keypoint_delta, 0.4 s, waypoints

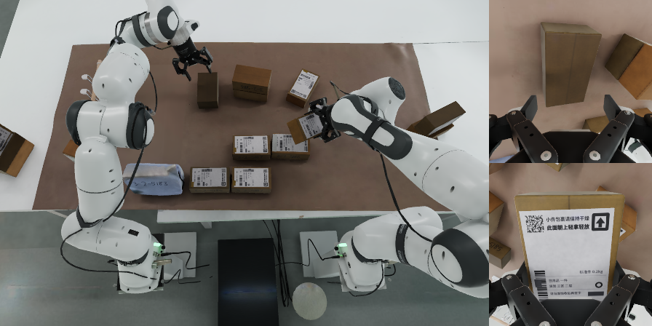R 226 980 532, -50 86 15, 36 36 -86, 85. L -189 1021 783, 33 90 -29, 94 -30 15, 88. Camera 1135, -1 93 37, 100 1 0

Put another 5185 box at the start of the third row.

R522507490581556452531496508 L514536503494508495482500501
